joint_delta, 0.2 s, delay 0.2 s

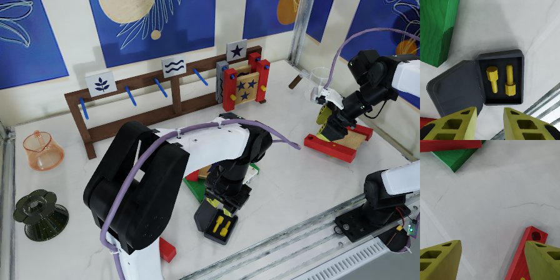R joints -13 63 50 -61 -30 -58, 226 -271 140, 33 44 -83, 77 -63 -3, 55. L joints -63 94 68 -66 -6 -3, 143 68 79, 6 10 -99, -86 -50 -10, 22. Camera -200 257 693, 65 -29 -70, -41 -91 0

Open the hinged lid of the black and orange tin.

R500500500500500500501 L490554491538463394499
